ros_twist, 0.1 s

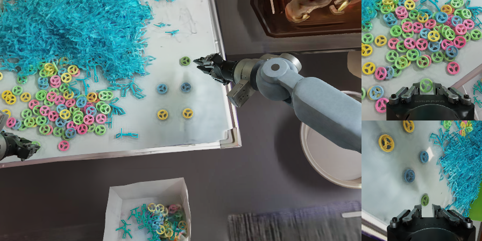R 691 -71 44, 53 53 -66, 46 46 76, 21. L 510 392 25, 28 -20 -94, -58 -82 0, 26. Camera 134 39 1158, 33 -4 -94, -11 -99 0

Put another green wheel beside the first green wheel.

right_twist: {linear: {x: 0.000, y: 0.000, z: 0.000}, angular: {x: 0.00, y: 0.00, z: 0.00}}
right_gripper: {position: 0.022}
left_twist: {linear: {x: 0.007, y: -0.003, z: 0.044}, angular: {x: 0.00, y: 0.00, z: 0.00}}
left_gripper: {position: 0.019}
